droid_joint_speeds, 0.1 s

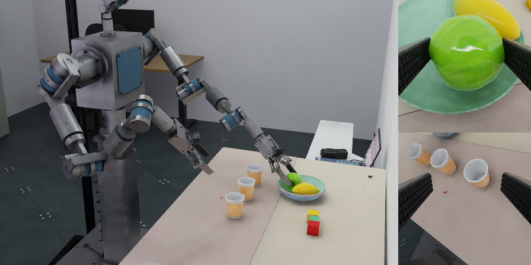R joints 137 -67 -77 -86 54 113 -13, 542 -306 237, 41 55 -73, 44 -82 -37, 76. L joints -136 -109 143 -29 6 33 -51, 795 30 57, 70 -24 -67, -27 -96 6, 73. Camera 1023 -1745 906, -32 88 -34, 94 34 0

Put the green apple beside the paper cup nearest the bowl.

[0.00, 0.00, 0.00, 0.00, 0.00, 0.00, 0.00, 0.17, 0.00, 0.01, 0.00, -0.02, 0.00, 0.01, 0.00, 0.33]
